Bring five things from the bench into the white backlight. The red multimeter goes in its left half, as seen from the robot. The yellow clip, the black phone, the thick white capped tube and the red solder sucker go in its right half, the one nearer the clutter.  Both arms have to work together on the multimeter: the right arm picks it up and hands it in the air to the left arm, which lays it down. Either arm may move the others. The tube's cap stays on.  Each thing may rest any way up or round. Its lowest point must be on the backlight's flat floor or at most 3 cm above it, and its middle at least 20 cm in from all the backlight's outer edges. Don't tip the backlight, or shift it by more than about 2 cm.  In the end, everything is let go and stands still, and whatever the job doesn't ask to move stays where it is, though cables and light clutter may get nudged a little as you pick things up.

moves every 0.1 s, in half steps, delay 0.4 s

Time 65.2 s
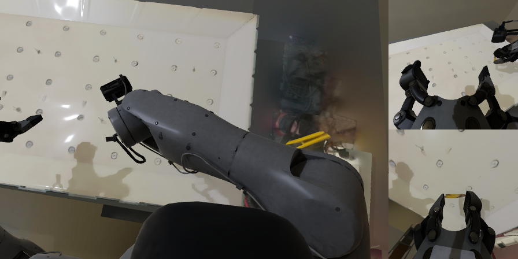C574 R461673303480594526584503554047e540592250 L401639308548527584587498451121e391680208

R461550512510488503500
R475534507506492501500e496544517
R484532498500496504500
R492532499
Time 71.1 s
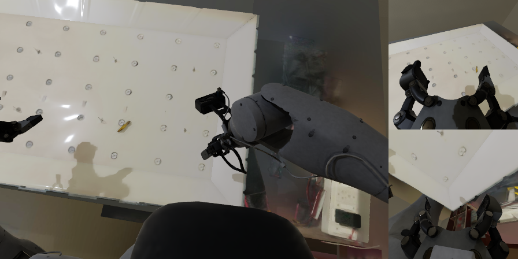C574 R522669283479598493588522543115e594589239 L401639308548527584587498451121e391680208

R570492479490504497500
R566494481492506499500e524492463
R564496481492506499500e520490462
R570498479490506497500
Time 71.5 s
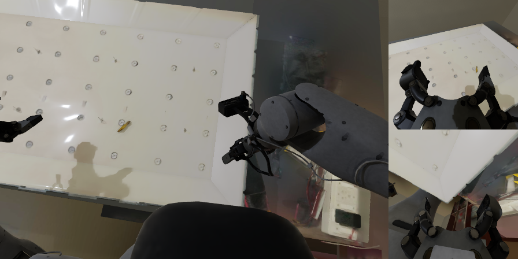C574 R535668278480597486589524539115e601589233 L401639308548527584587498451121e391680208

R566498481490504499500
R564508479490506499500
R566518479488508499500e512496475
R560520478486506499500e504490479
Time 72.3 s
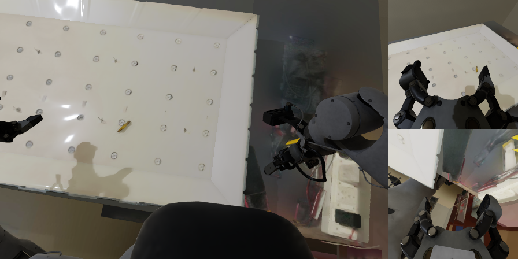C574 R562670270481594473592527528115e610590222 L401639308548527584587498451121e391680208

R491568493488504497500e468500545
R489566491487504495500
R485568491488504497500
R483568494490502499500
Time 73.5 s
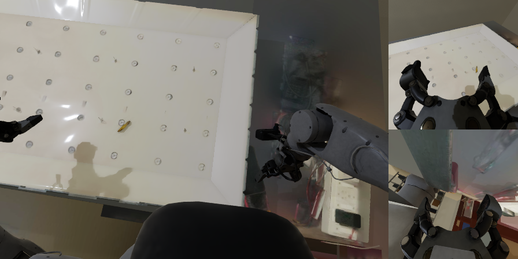C574 R560702265481588457595528514115e603598238 L401639308548527584587498451121e391680208

R496512500
R496512500
R496512500
R496510500
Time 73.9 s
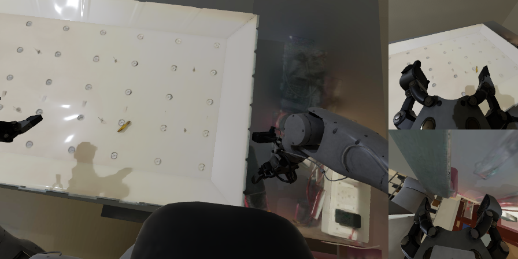C574 R559707265481588457595528514115e602600241 L401639308548527584587498451121e391680208

R496510500
R498506502
hold
hold
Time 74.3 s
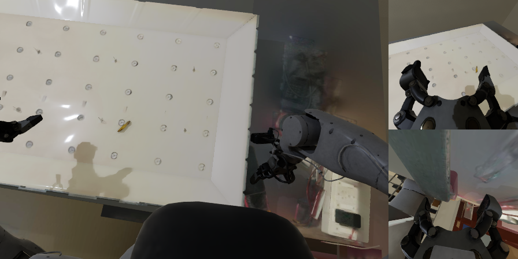C574 R558709264481588457595528514115e602601242 L401639308548527584587498451121e391680208

hold
hold
hold
hold
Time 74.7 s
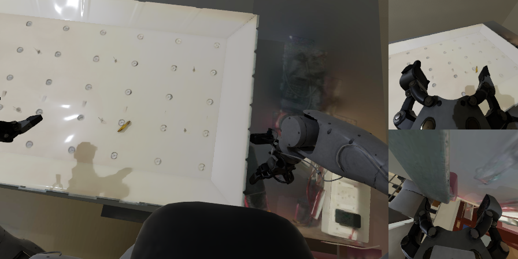C574 R558710265481588457595528514115e601602243 L401639308548527584587498451121e391680208

hold
R496500498
R492502497
R488504497
R486504497
R492502497
R492502497
R490502497
R488502497
R487502495
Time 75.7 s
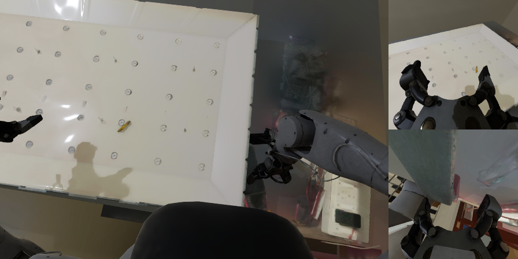C574 R556710264481588457595528514115e600602243 L401639308548527584587498451121e391680208

R492502497
R492502497
R490502497
R488504497
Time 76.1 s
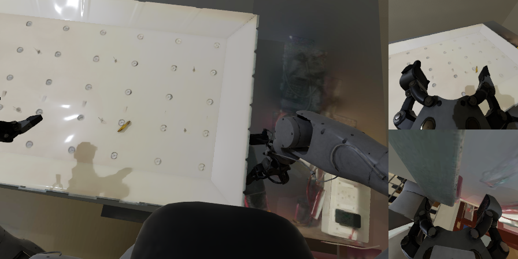C574 R554711264481588457595527514115e600602244 L401639308548527584587498451121e391680208

R487504495
R492502497
R492502497
R490502497
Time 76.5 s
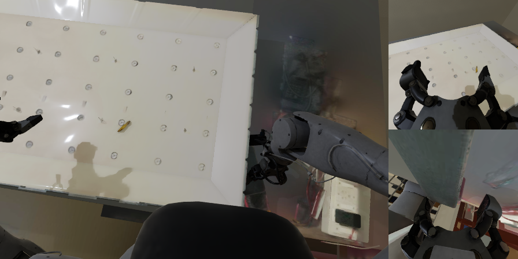C574 R553711264481588457595528514115e599602245 L401639308548527584587498451121e391680208

R488504497
R488504497
R492502497
R492504497
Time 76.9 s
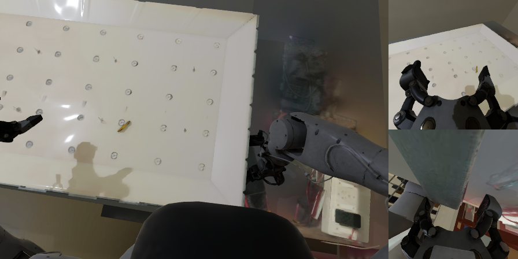C574 R551712263481588457595527514115e598602245 L401639308548527584587498451121e391680208

R490506497
R490506497
R492504497
R492506497
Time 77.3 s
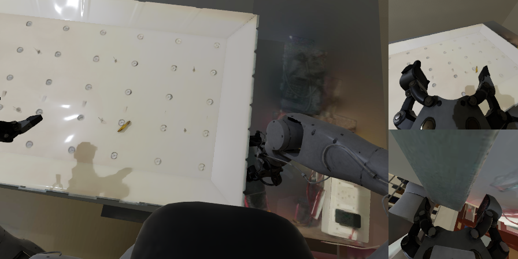C574 R549712263481588457595527514115e598603246 L401639308548527584587498451121e391680208

R492508497
R492508497
R492504499
R492506499
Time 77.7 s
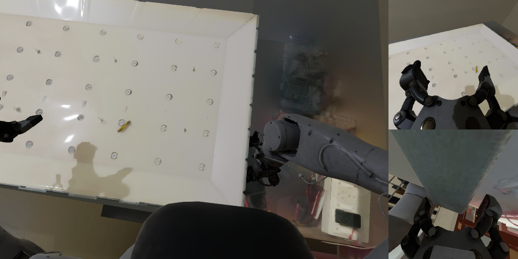C574 R548714263481588457595528514115e597604247 L401639308548527584587498451121e391680208

R492508499
R492508499
R494504499
R490504499
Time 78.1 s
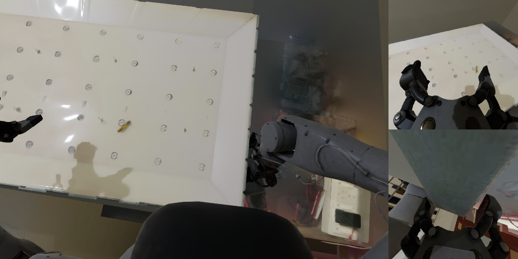C574 R546715262481588457595528515115e596604248 L401639308548527584587498451121e391680208

R488506499
R500500500
R500500500500500500500
hold
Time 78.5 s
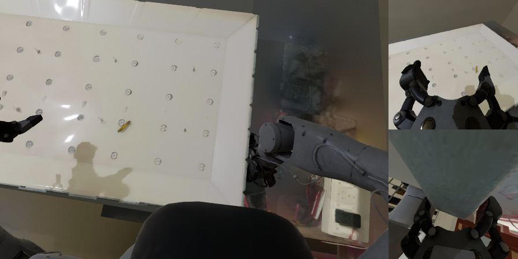C574 R546716262481588457595527514115e596605249 L401639308548527584587498451121e391680208

hold
hold
hold
R498502498
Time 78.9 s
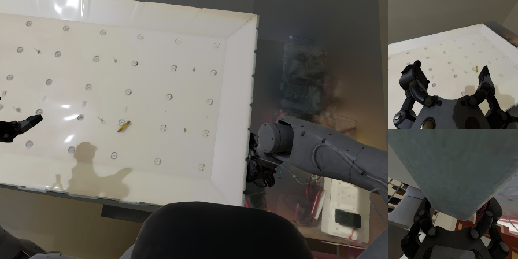C574 R546717262482588457595527514115e595605249 L401639308548527584587498451121e391680208

R498506498
R502504498502500498500
R506500499
R510498501502496496500
R510498501
R510496501501498494494
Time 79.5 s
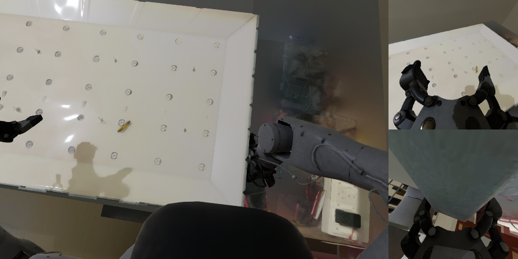C574 R546717262482589457596526514115e595605249 L401639308548527584587498451121e391680208

R512496501503498494494
R514496503503498494500
R510498501501498494500
R510498501503498494500
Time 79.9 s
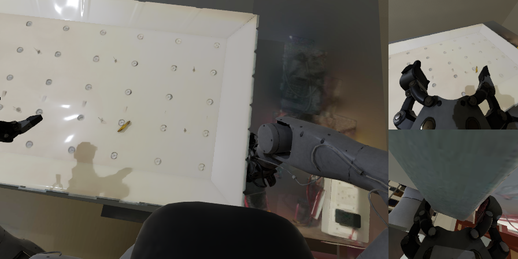C574 R547717263485590458596523515114e595604249 L401639308548527584587498451121e391680208

R514498503503498492500
R512498503503498494500
R508500501
R506500501
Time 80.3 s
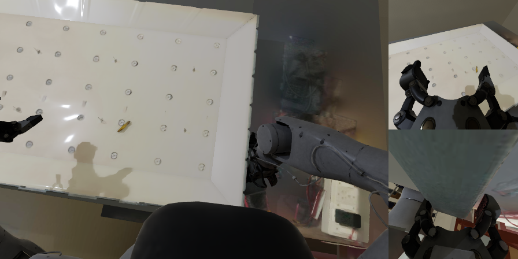C574 R548716263488591460597520517111e594603249 L401639308548527584587498451121e391680208

R504502500
R504502500
R504502500
R504502500
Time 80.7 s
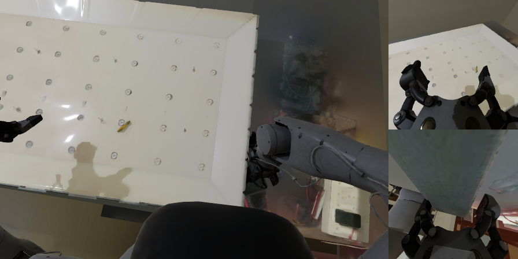C574 R549715263490591461597518518111e594602248 L401639308548527584587498451121e391680208

R504502500
R504500500
R500504500498500504509
R496506498497500508509
R494506499497502510507
R494508499497502508500
R494508501499502506500
R496506500
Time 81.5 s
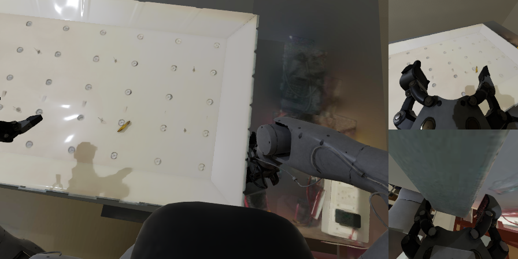C574 R549716263489591460596520518118e594602248 L401639308548527584587498451121e391680208

R498506502
R498506502
R500504502
hold
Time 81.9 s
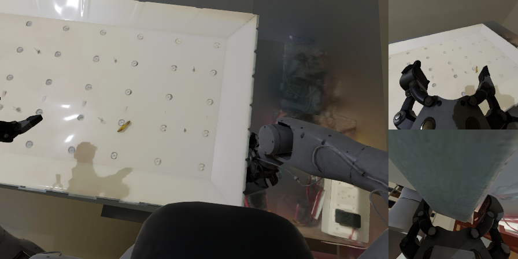C574 R548718263485590460596524517120e595604249 L401639308548527584587498451121e391680208

hold
hold
hold
R502498504500498498493
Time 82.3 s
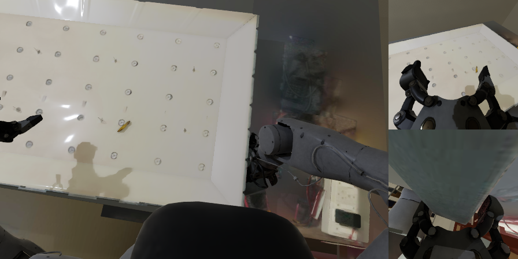C574 R548719263484590460596524517120e595605249 L401639308548527584587498451121e391680208

R505494506500496496493
R507492505501496494489
R509492507501496494491
R509494507502496496488
R511494507502496496492
R509496505500496496482
R506500503500498498482
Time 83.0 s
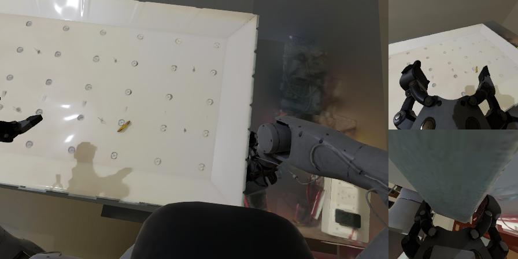C574 R549717264488591460596522520109e594604249 L401639308548527584587498451121e391680208

R504502504502500500482
R502502502502500500491
R504502502502500498491
R504502502500500498491
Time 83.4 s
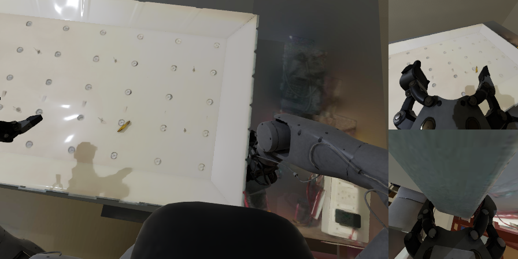C574 R549716265490591459595521522099e593603249 L401639308548527584587498451121e391680208

R504502502
R504502502
R504502502
R502502502
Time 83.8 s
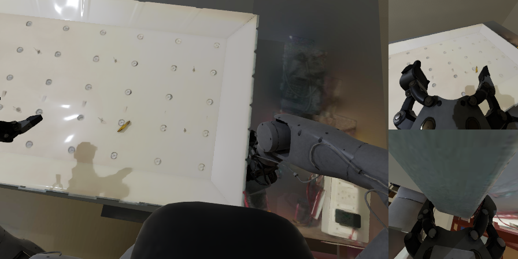C574 R549716265489591459595521522099e593603249 L401639308548527584587498451121e391680208

R502502502
R504502502
R504502502
R514494501
R526486499
R540478496502504498490
R546476493502508498490
R550468493502514498490
R552464495502516498490
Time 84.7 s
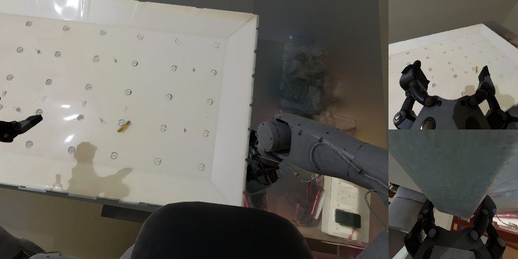C574 R552715265490591459595520522099e595602248 L401639308548527584587498451121e391680208

R546448495506518497490
R538434496508518497490
R518454500506510499490
R504482502e514498482
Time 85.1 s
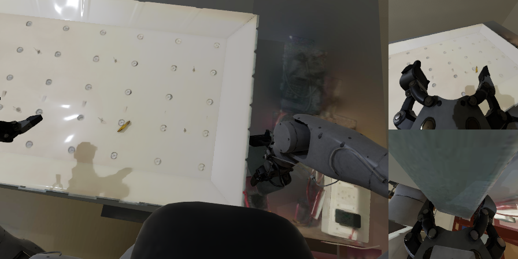C574 R561710264489591461597518515099e600598241 L401639308548527584587498451121e391680208

Re508506495
R496498498
hold
hold
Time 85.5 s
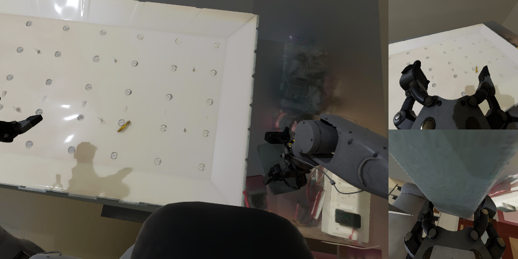C574 R567702263488593466598516508099e605593233 L401639308548527584587498451121e391680208

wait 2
R508456503502496500490
R519414508506492499490
R518394520510490499490
R514392521510488497490
R491398533512486497490
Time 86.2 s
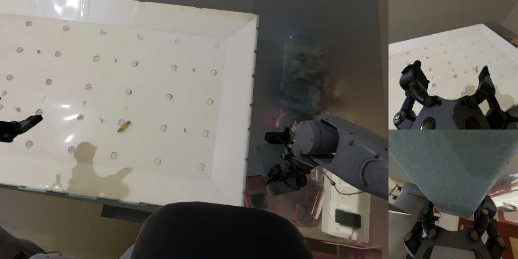C574 R567699262488593464598517509099e606592230 L401639308548527584587498451121e391680208

R470404541514484497490
R450436541512486499490
R442464540510488499490e442466522
R443480536508490497490e437470529
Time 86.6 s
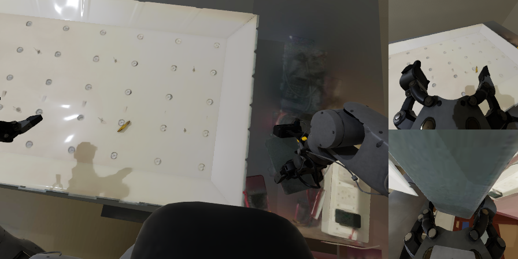C574 R568678266491595469597515518099e604584224 L401639308548527584587498451121e391680208

R443490536508490495490
R437500536506492497490
R435506533504492498490
R435508533506492497490
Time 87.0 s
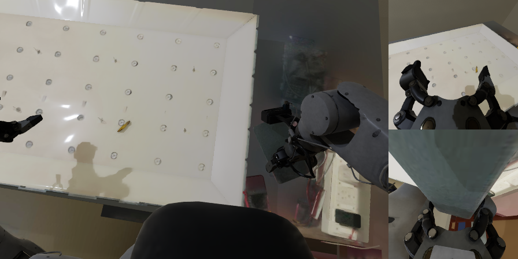C574 R558668273494596474595513527099e595579226 L401639308548527584587498451121e391680208

R433510535506492497490
R435510533504492498490e439500534
R435510533504492500490e437502533
R435510535506492497490
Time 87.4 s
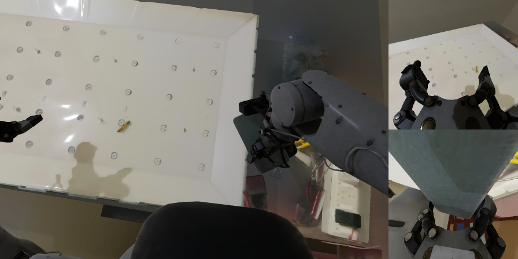C574 R545669280497597478594510533099e585577233 L401639308548527584587498451121e391680208

R435510533506492497490
R433510533506492499490
R431510533504492500490
R431510533504492500490
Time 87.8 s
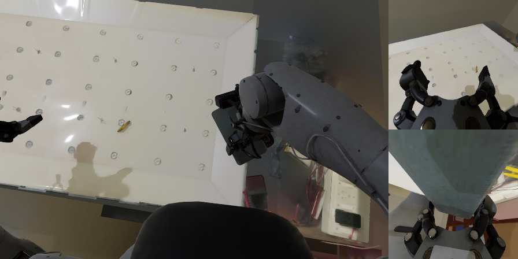C574 R532671286499598480592508538099e574579240 L401639308548527584587498451121e391680208

R433510531504492500490
R433510531506494497490
R433510531506494497490
R433514531504492500490
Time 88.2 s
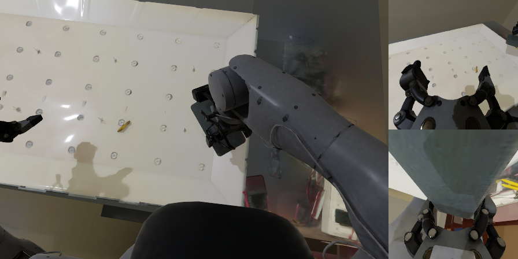C574 R519672293501599483590507543099e563582245 L401639308548527584587498451121e391680208

R433518533504492500490
R435518531504492500490
R445536528506490497490
R458550526506492497490
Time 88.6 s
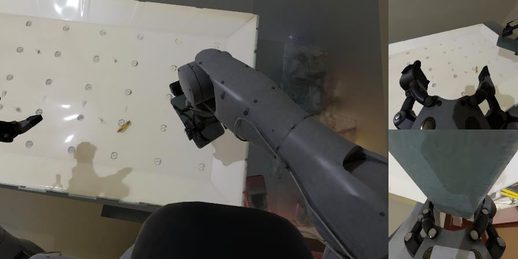C574 R506674299502599486588505547099e552588250 L401639308548527584587498451121e391680208

R470550521504492498490
R482536516504494500490e489538515
R491530511e501530514
R490528505
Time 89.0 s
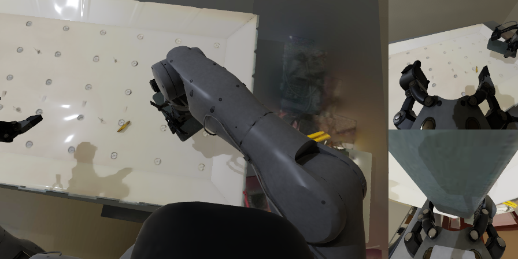C574 R495680305504599489586502552099e543596254 L401639308548527584587498451121e391680208

R497526506
R499522506502498500490
R501518506
R499514506
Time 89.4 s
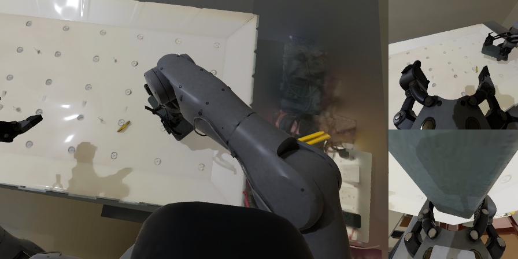C574 R492687307504599491584502554099e540603256 L401639308548527584587498451121e391680208

R499512506
R501512506e509514507
R501512506e511516509
R496510500500500502490
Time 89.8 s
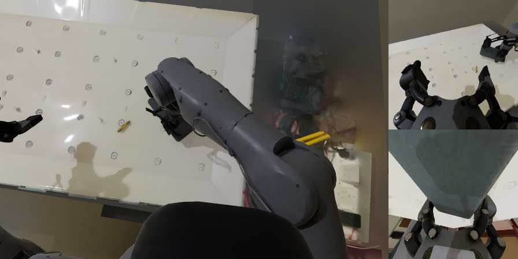C574 R492691307504599491584501555099e540605257 L401639308548527584587498451121e391680208

R498506502
hold
hold
R500498504
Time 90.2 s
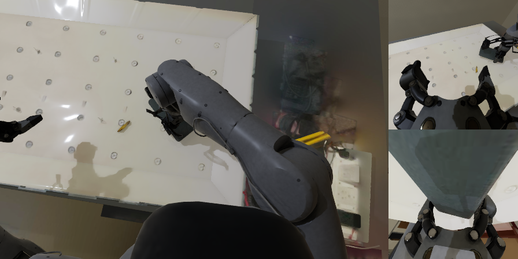C574 R492693307505600491584501555099e540607258 L401639308548527584587498451121e391680208

R500498504
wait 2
R500498502502500500522
R500500502502500500522
R500500500500500500516
hold
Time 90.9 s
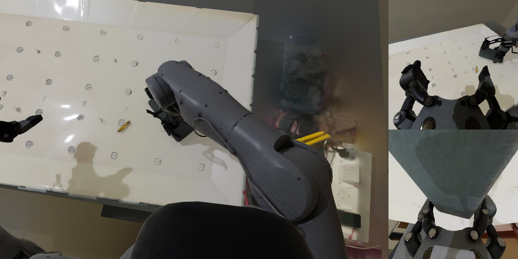C574 R492693308504600492583501555099e540608258 L401639308548527584587498451121e391680208

hold
hold
hold
hold
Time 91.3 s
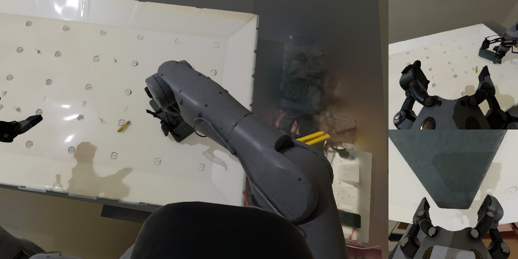C574 R492693308504600493584500555119e541606258 L401639308548527584587498451121e391680208

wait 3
R507460491502510496500
R514418482503522494500
R536406476507526493491
R555418468507528493491
R565448465508524495482
R565470467506520495482
R563482467504518496482
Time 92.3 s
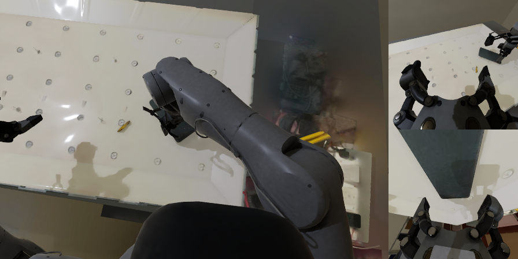C574 R495682304507599493590496543117e544599255 L401639308548527584587498451121e391680208

R563486469504516496482
R565488467504516496482
R563490467504518496482
R565490467504518496482
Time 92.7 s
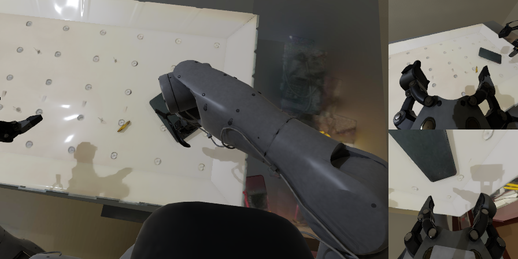C574 R507675297510599495596492528093e555587249 L401639308548527584587498451121e391680208

R567490467504518496482
R565490469504516496482
R565492469504516496482e531466453
R565492467504518498482e525462447
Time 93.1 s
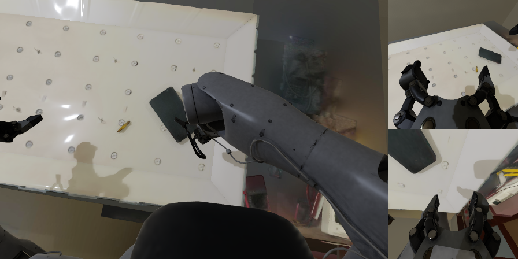C574 R520673290513599496598488516068e565581244 L401639308548527584587498451121e391680208

R567490469506518495486
R567488469505518493493
R567490467504518496500
R563492467504518496500e510470443
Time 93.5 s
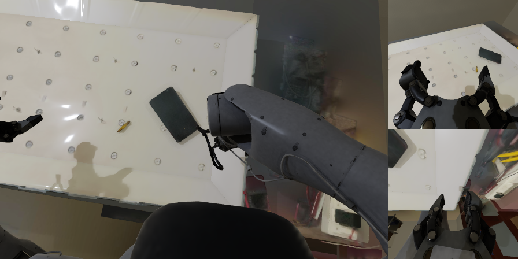C574 R532672283514599496599486504042e574576236 L401639308548527584587498451121e391680208

R563492467504518496500e500466438
R569488469505518493500
R565490469504518496500
R563494467504518496500e504480443
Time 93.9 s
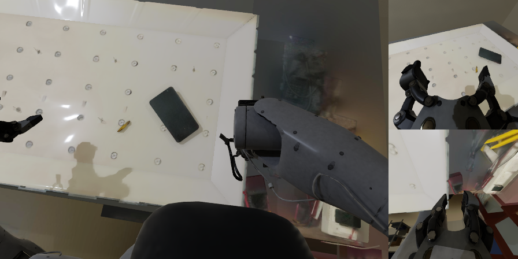C574 R544670276516599496598483491036e580571227 L401639308548527584587498451121e391680208

R565496465504518496500e494476438
R567494467505518493500
R565500469505520493500
R565508467504520496500e496488456
